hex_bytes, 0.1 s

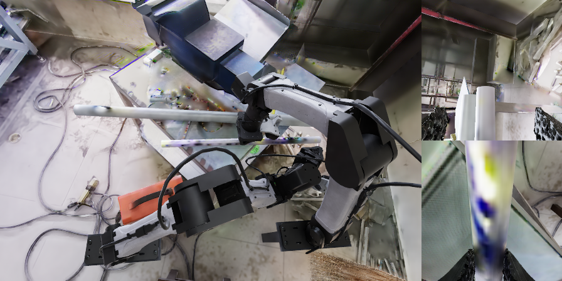R 132 662 315, -9 99 -11, 5 -11 -99, 24. L 360 649 251, 72 28 63, 0 91 -41, 68. Camera 699, 3 90 42, 100 -3 0

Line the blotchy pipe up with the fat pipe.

80280280C800800800FFF80080080080080080045C
